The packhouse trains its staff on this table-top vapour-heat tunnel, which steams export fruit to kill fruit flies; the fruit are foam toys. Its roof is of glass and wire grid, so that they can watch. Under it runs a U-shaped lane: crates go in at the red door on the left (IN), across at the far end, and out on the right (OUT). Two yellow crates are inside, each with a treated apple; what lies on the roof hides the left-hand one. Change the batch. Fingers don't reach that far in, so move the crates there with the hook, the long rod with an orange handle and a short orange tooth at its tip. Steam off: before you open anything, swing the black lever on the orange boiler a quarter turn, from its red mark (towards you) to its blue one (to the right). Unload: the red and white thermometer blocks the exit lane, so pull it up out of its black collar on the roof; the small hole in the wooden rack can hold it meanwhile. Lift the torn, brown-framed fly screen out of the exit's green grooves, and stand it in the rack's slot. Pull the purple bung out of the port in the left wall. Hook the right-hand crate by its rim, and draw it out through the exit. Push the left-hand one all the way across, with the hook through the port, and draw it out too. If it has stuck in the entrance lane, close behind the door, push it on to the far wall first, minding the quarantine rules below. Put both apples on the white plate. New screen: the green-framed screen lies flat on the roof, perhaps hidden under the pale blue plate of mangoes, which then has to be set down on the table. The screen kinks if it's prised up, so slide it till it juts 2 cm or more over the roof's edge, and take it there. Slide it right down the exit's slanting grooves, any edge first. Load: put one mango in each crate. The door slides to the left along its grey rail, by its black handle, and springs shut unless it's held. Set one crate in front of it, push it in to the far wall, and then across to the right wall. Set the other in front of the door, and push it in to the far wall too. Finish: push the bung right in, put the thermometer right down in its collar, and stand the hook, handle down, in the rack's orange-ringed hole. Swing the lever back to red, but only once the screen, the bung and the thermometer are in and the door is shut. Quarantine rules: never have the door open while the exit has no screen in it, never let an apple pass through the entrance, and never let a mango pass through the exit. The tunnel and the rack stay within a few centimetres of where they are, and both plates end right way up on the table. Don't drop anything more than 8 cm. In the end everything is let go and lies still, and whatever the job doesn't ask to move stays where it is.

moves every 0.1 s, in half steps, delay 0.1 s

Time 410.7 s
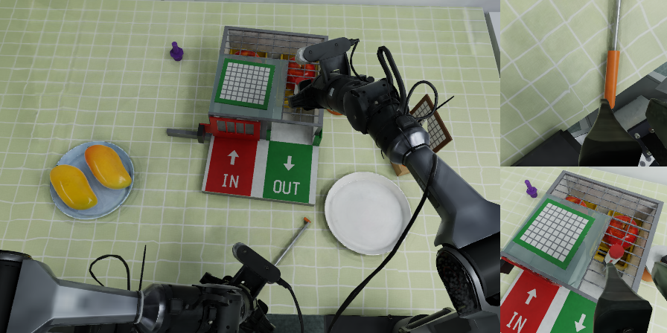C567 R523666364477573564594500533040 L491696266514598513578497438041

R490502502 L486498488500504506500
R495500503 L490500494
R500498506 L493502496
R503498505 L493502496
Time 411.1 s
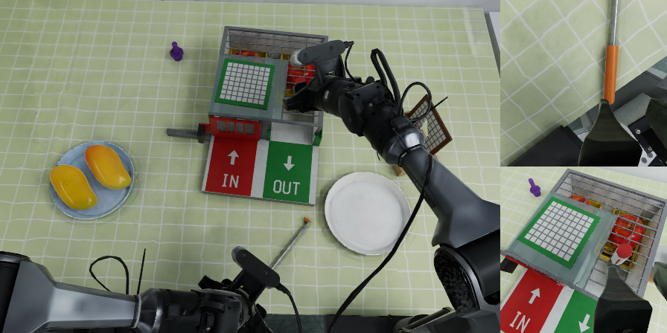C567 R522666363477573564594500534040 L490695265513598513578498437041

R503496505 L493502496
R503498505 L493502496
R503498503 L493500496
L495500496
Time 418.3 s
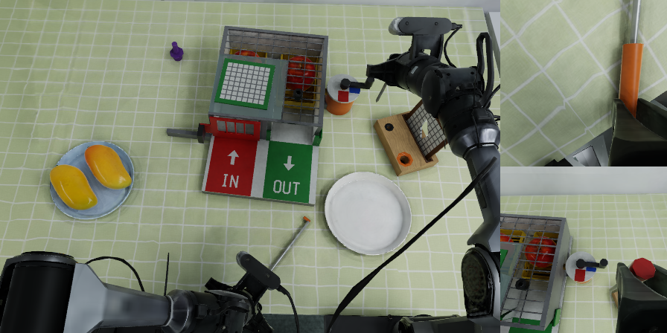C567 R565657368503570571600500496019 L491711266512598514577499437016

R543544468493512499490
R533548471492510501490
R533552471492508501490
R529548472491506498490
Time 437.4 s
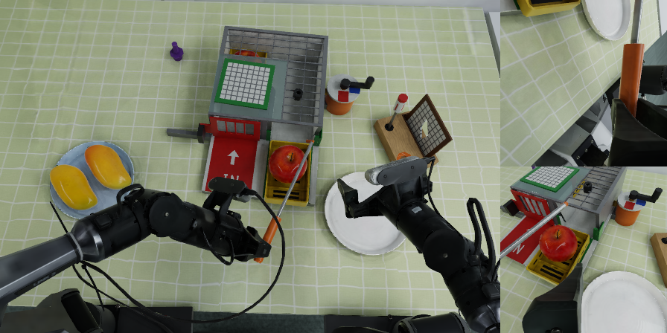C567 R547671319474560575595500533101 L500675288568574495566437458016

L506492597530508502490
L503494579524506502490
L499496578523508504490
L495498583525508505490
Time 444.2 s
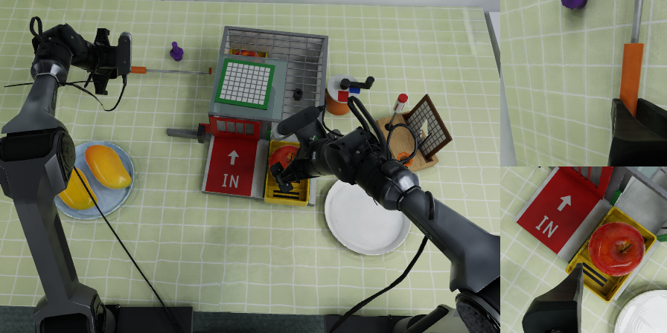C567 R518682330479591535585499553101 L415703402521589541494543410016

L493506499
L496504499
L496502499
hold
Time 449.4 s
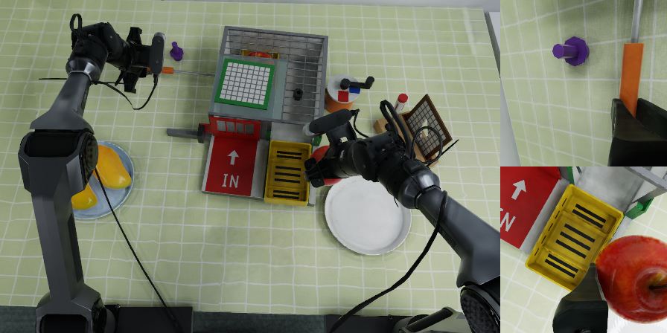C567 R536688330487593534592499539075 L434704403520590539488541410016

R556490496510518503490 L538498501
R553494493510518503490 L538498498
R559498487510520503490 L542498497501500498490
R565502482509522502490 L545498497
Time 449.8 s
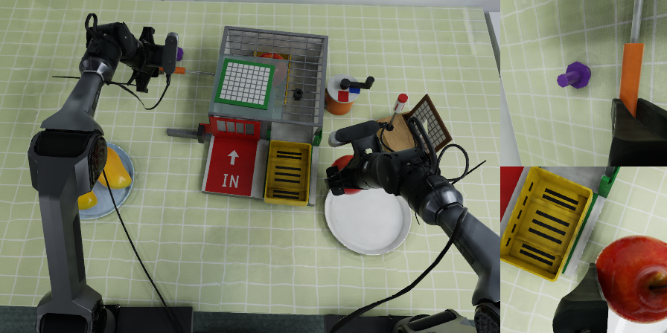C567 R547691326490593535596499528075 L441704403521590538487541410016

R549496489509516502490 L537498497
R528506501511510502490 L541498498
R515514510511506502490 L540498500
R511518512511506502490 L540498500
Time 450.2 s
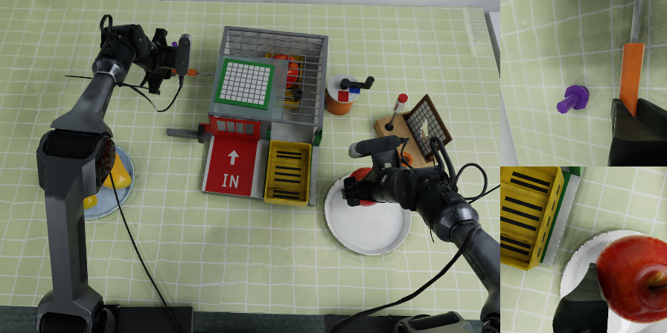C567 R553695322493593536598499521075 L448704401521590537487540409016

R510516513509504502490 L536498502
R504514514507504501490 L530498502
R501510517507502501490 L524498502
R498506517506502502490 L519498503
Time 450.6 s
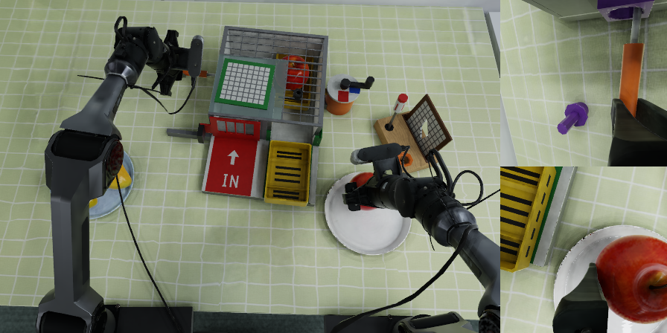C567 R555699321493592537598499520075 L454704400521590537487540409016

R497506516506502502490 L517498504
R497504516506500502490 L517498504
R498504517507500501490 L517498504
R498502517507500501490 L516498506
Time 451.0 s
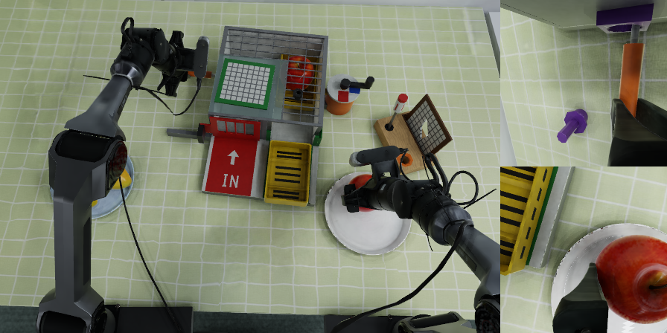C567 R554702322493593537598499520075 L456704400521591537488540409016

R500496516507502501490 L510496506
R500496513 L510496506
R498496511 L510496503
R498496511 L510498503
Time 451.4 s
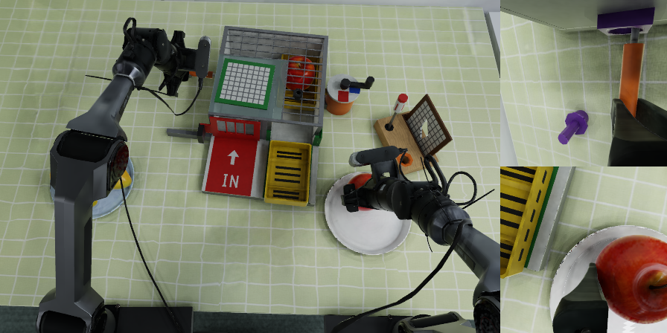C567 R554702322493592539598499520075 L456704400520590538487540409016

R499496510 L510498503
R498496511 L510498503
R498496509 L510498503
R499496507 L510498503
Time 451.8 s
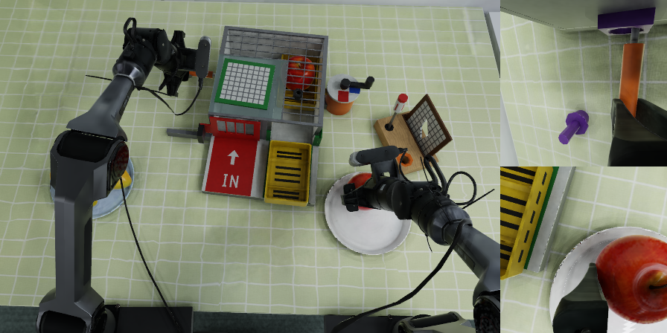C567 R554702323493592540598499519075 L456704401520590538487541410016

R499496507 L509498502
R498496506 L507498501
R499496504 L507498501
R499496504 L507500501
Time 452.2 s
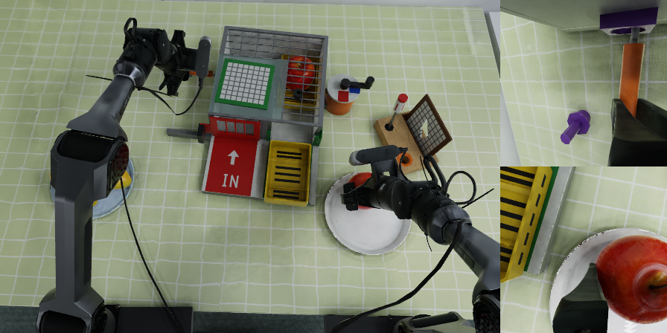C567 R554702323493592540598499519075 L456704401520590539487541410016

R500496503 L506498500
R500496503 L506498500
L506500500
L506500500
L506498500
L506500500
L506500500
L506498500
R500500500500500500522 L504500498
R500500500500500500522 L506500500
R500500500500500500514 L506500500
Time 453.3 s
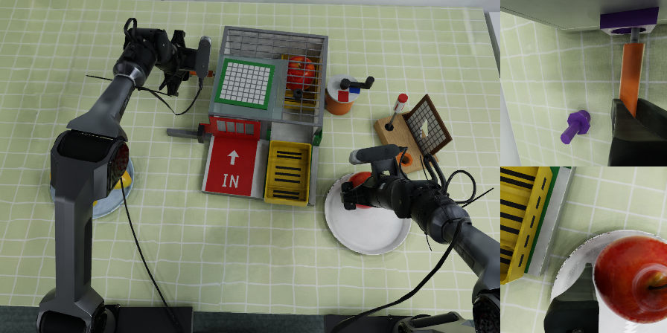C567 R554701323493591540598499519089 L456704401520590539487542410016

L504498498
L504498498
L506498500
L506498500
R501472496 L504498498
R502444491 L504498498
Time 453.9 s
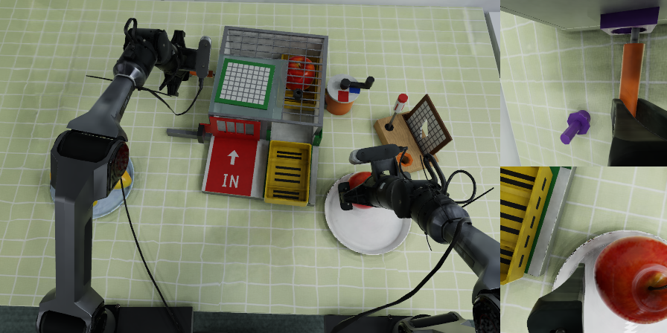C567 R554701323493591540598499519097 L456704401520590539487542410016

R495422490498502499500 L504498498
R488418490498506496500 L504498498
R487432491498506496500 L506498500
R471450494500510497500 L504498498
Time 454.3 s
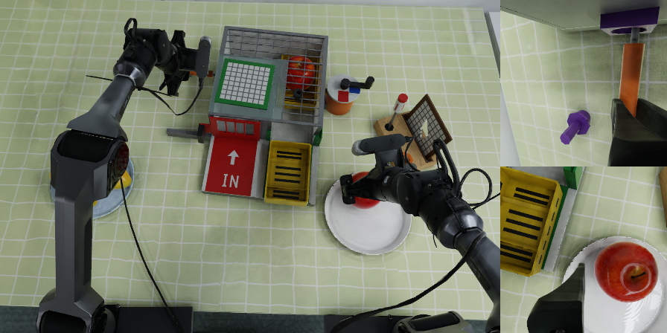C567 R552687323494591541598498518097 L456704401520590539487542410016

R457462500501514496500 L504498498
R440474499504518498500 L506498500
R433482498504522501500 L504498498
R435502489502524501500 L475496502
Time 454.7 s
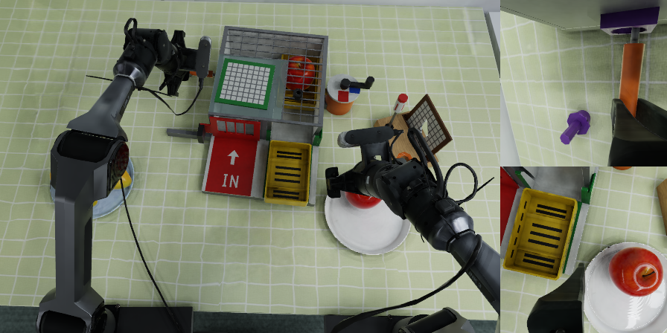C567 R542681324498590544599497511097 L456704401520590539487542410016

R438514484498524499500 L445496506
R461516485497518497500 L444496507
R471520485500516494500 L417494511
R472526484501516493500 L390494511502502507490
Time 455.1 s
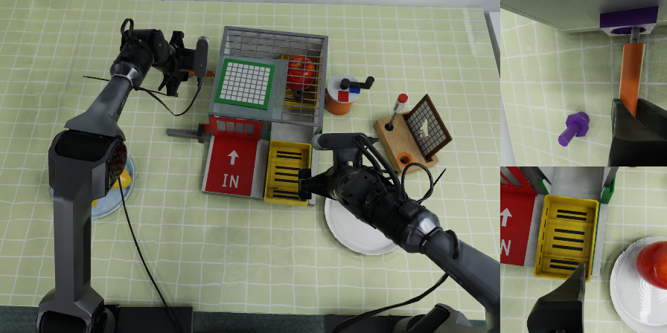C567 R533683321502589545600497502097 L456705401524589538489542410016

R472528484502518494500 L377496511501500508490
R468526485505516494500 L367494507501498508490
R463526484511514493500 L366492503501496508490
R466524487511514493500 L375494498501496508490
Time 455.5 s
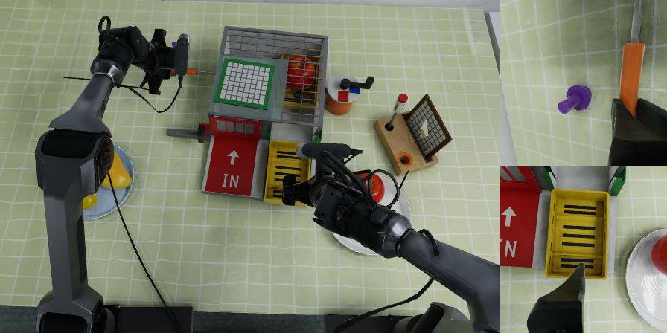C567 R526687319507588547600495495097 L443705403523589539490542410016

R465520488511512496500 L379494494501496508490
R468516491511510499500 L387492493501496508490
R470512492510508501500 L396492492501496508490
R475510495510506501500 L404492492499496507490
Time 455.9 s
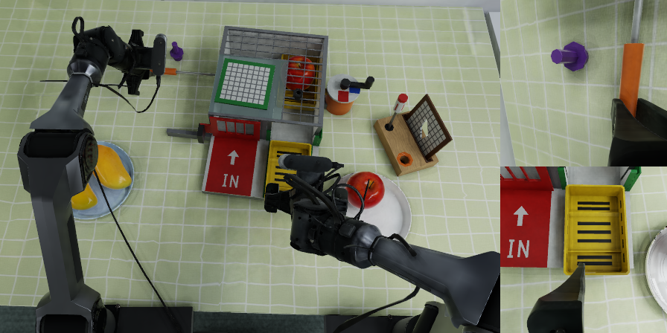C567 R519690317508585553599497490097 L431705402522589540492542410016

R484508497507504498500 L417492492499496507490
R489508498507504498500 L424492490499498507490
R491506498505504497500 L430492490499498507490
R493506496 L433492490499500507490
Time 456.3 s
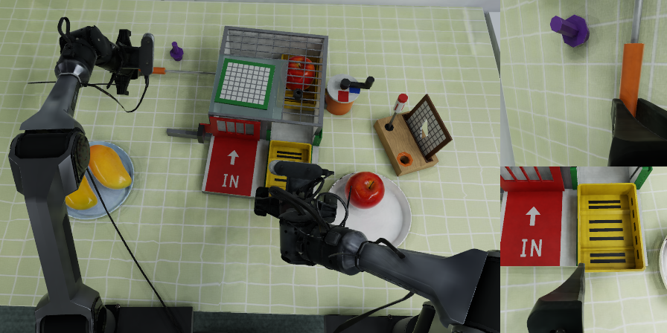C567 R515690316507583556599499489097 L426705402521589540494543410016

R495506496504502498500 L433494490499500507490
R497506497 L433494490498498509490
R497506497 L431494488498498509490
R497508497503502497500 L434494488498498509490
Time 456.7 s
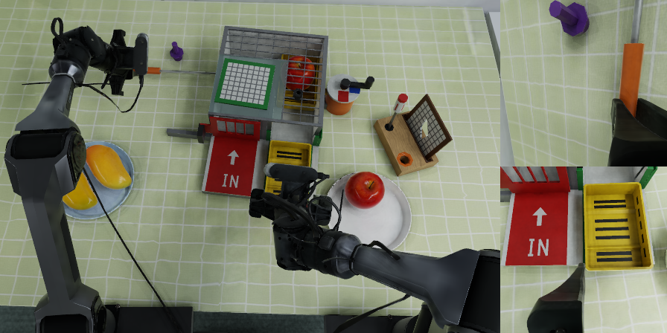C567 R513691315506582557599500489097 L423705402521589541495543410016

R500506500 L439494488498500509490
R504504501 L445494487498500509490
R507504501 L449494488498502509490
R507504501 L451494490499502507490
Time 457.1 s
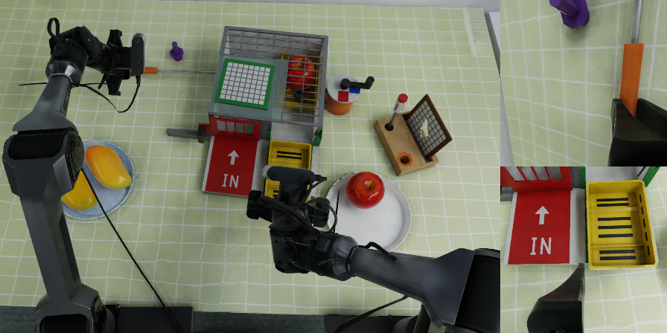C567 R512691315506582558599501489097 L422705402520589541496543410016

R507504501 L449494488499502507490
R507504501 L458496490498500506490
R507504501 L475498492
R507502501 L491500492
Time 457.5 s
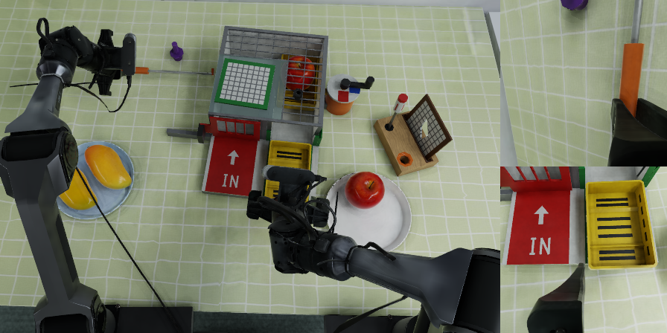C567 R512691315507581558599500488097 L416704401518589541495543410016

hold
hold
hold
hold
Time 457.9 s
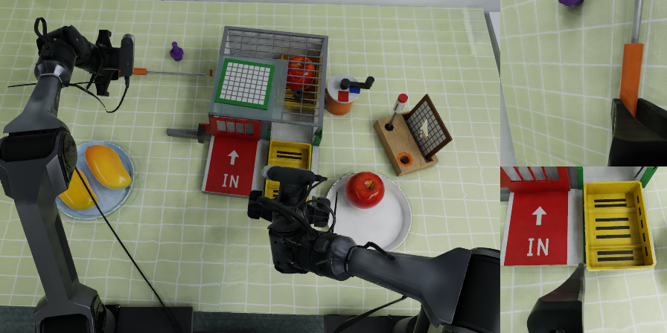C567 R513691315508581558599499488097 L416704401518590540494542409016

hold
R500500500500500500493
R500502500500500500493
hold
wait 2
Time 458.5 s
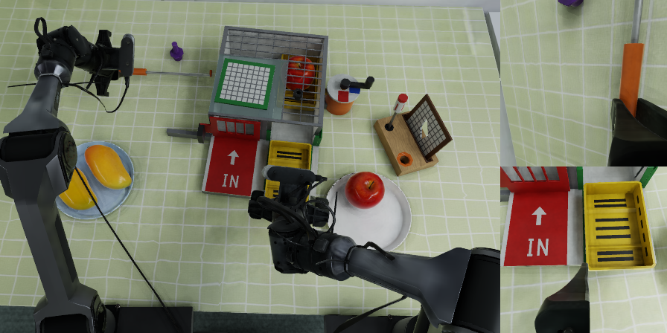C567 R513691315508581558599499488090 L416704401518590540494542409016

hold
R502516510500500500511
R503530521500500500511
R500528518499500502505
R502528520
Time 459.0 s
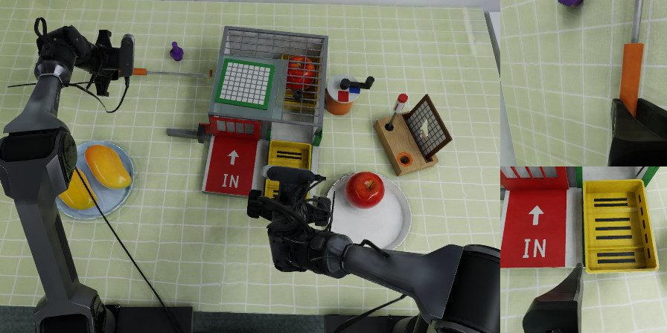C567 R513695317509581558599498488101 L416704401518590540494542409016

R500526518
R502526520
R500524518
R498514511
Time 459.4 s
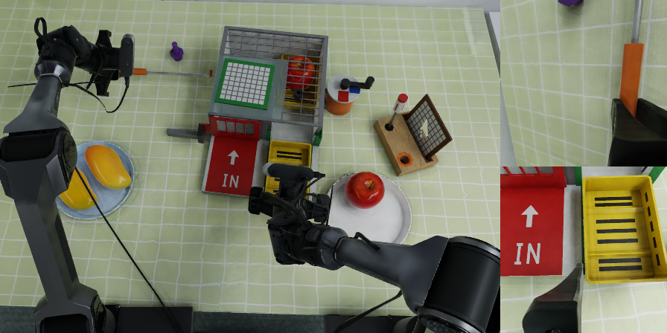C567 R514699320508581558599498488101 L416704401518590540494542409016

R498512509
R499512510
R501514511
R501516511
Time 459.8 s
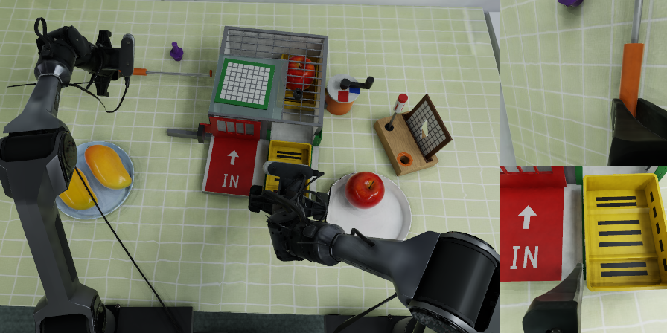C567 R514701321508581558599498488101 L416704401518590540494542409016

R499514510
R499510507
R499504504
hold
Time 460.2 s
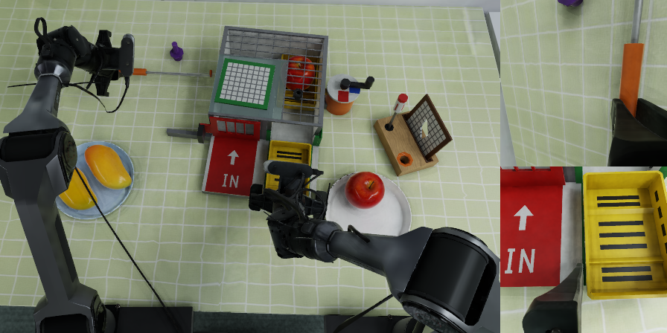C567 R514702322508581558599498488101 L416704401518590540494542409016

hold
R500502503499500502482
R499502502499500502482
R499500502500500500491
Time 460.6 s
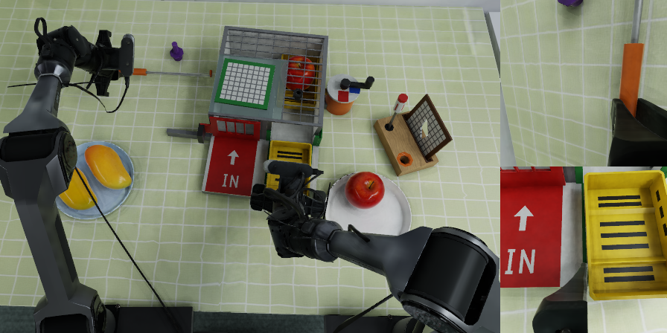C567 R514703322508581558599499488092 L416704401518590540494542409016

R500500500500500500492
R500500500500500500492
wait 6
R476498500
R453496499
R428496501
R414496502499500502490
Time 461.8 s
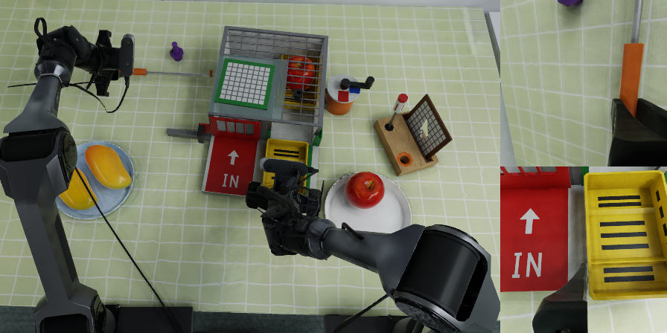C567 R509703324509581558599499487092 L416704401518590540494542409016

R410494504
R414496505
R439498500
R450496500
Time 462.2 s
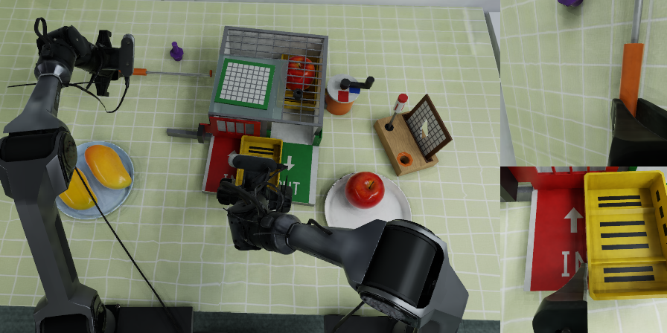C567 R495702325508581558599499487092 L416704401518590540494542409016

R456496499
R455496501
R459496499
R469496497
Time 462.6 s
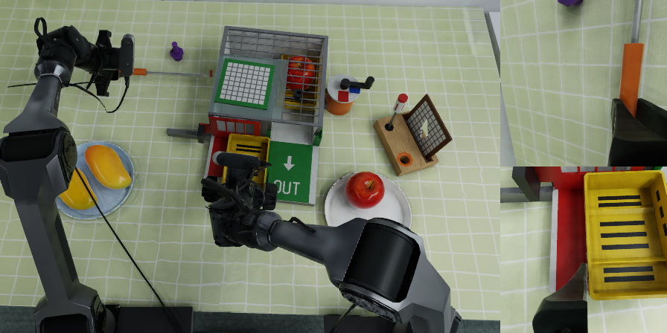C567 R489703327509581558599499487092 L416704401518590540494542409016

R473498495
R475498495
R475496495
R474496496
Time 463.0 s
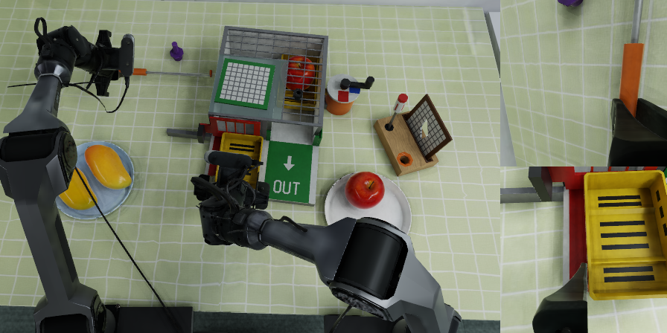C567 R486703327509581558599499486092 L416704401518590540494542409016

R474496496
R478496495
R484498494
R490498494
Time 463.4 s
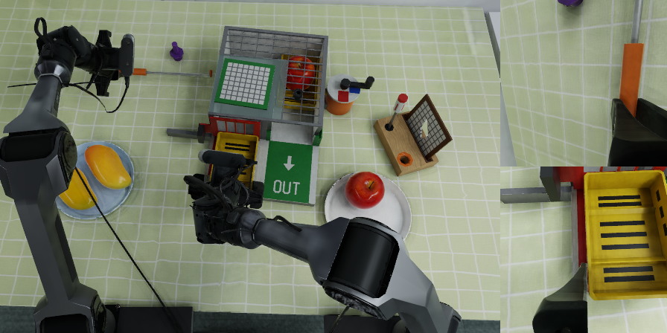C567 R484703327509581558599499486092 L416704401518590540494542409016

R490498494
R490498494
R492498493
R494498495
